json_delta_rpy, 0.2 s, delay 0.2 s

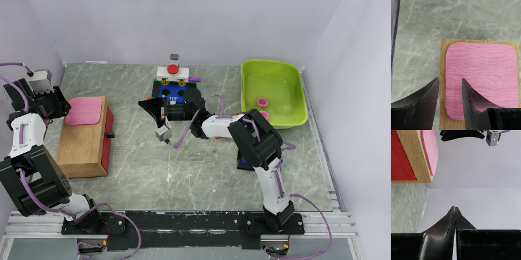R 363 156 200, -5 100 1, 0 -1 100, 0. L 373 438 168, 81 -3 -59, 7 -99 15, 31. Camera -178 0 946, 51 -3 -86, -1 -100 4

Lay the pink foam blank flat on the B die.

{"right": {"position": {"x": 0.1, "y": 0.0, "z": 0.4}}, "left": {"position": {"x": -0.2, "y": -0.7, "z": -5.1}, "rotation": {"roll": 0.1, "pitch": 0.1, "yaw": -0.2}, "grip": 0.33}}
